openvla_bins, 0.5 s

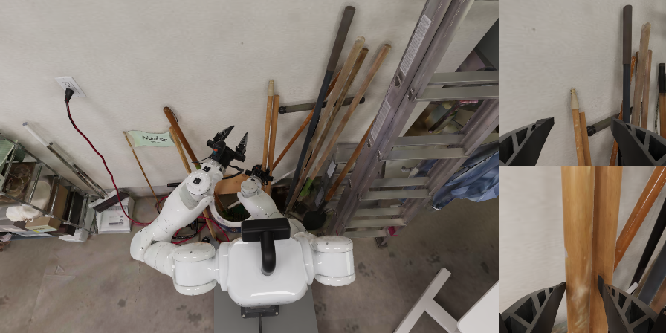R 79 7 1489, 33 -50 80, 94 24 -24, 34. L -41 -122 993, 49 -76 42, 87 42 -25, 56. Camera 2003, -1 -49 -87

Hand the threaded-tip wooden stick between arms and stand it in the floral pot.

131 123 136 128 128 128 95 128 128 128 128 128 128 181
